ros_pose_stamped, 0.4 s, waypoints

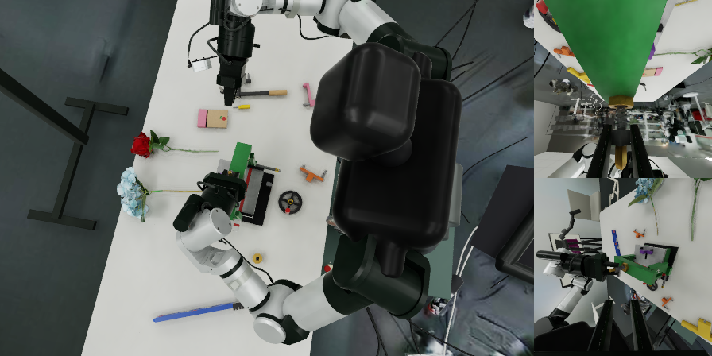R 377 -142 394, -3 79 -61, 5 -61 -79, 21. L 344 35 294, -2 -72 -69, 100 -1 -2, 22. Camera 198 234 1250, 5 -22 -97, -98 -22 0
right_pose: {position: {x: 0.3768, y: -0.1417, z: 0.3944}, orientation: {x: -0.897, y: -0.031, z: 0.002, w: 0.442}}
right_gripper: {position: 0.0212}
left_pose: {position: {x: 0.3439, y: 0.0351, z: 0.2943}, orientation: {x: 0.651, y: 0.649, z: -0.286, w: 0.270}}
left_gripper: {position: 0.0219}

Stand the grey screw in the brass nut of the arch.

right_pose: {position: {x: 0.3766, y: -0.1417, z: 0.3943}, orientation: {x: -0.898, y: -0.030, z: 0.004, w: 0.439}}
right_gripper: {position: 0.0213}
left_pose: {position: {x: 0.3438, y: 0.0344, z: 0.2896}, orientation: {x: 0.651, y: 0.649, z: -0.287, w: 0.269}}
left_gripper: {position: 0.0000}
